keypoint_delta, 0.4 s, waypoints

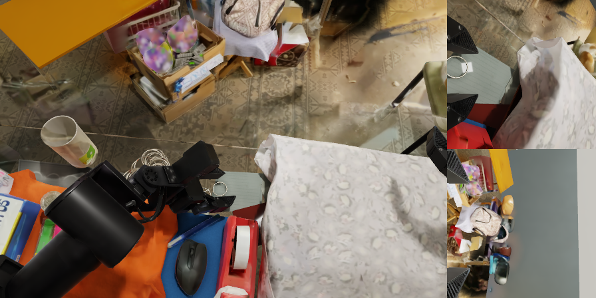R 404 500 277, -18 26 95, 98 -1 18, 103. L 2 716 221, 60 76 25, 39 0 -92, 56. Camera 750, 0 91 40, 100 0 0

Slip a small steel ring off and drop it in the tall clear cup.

L500501502500501492496502504
